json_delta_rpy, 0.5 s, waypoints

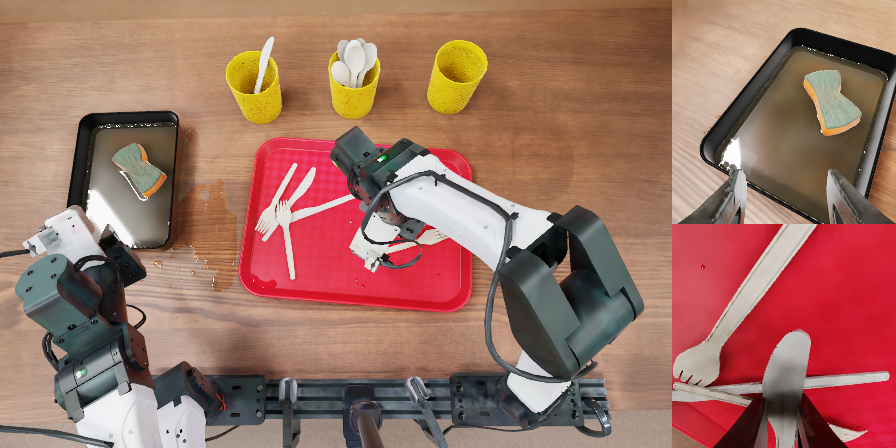R 291 -84 51, 13 -23 -96, 60 79 -11, 15. L 232 377 162, 76 41 -52, 47 -88 0, 41. Camera 55 30 790, 29 0 -96, -2 -100 -1

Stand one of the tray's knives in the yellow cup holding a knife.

{"right": {"position": {"x": 6.2, "y": 11.9, "z": 30.0}, "rotation": {"roll": 6.7, "pitch": -0.2, "yaw": -5.0}, "grip": 0.00}, "left": {"position": {"x": 0.1, "y": 0.5, "z": -0.2}, "rotation": {"roll": 0.0, "pitch": 0.1, "yaw": -0.2}, "grip": 0.43}}
